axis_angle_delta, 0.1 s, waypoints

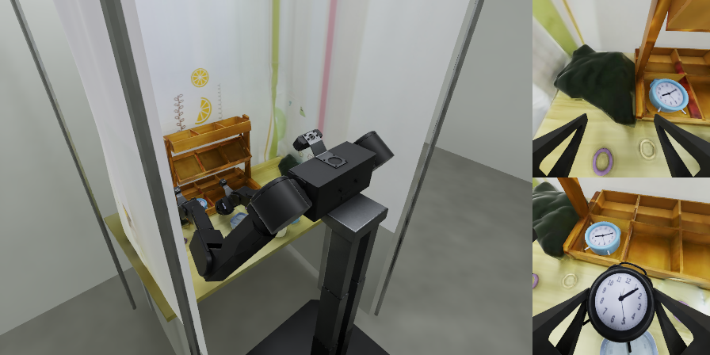R 667 29 86, 71 11 -70, 15 -99 -1, 87. L 732 224 110, 79 -2 -61, -3 -100 0, 97. Base. Camera -350 650 1045, 62 -54 -56, -66 -76 0

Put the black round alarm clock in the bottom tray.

right position: 1.6 -1.0 1.8; rotation: -0.12 -0.84 0.53 6.3; gripper: 7.0
left position: 0.0 0.0 0.0; rotation: 0.19 0.97 -0.12 0.6; gripper: 9.8
base: 0.0 -0.1 0.0
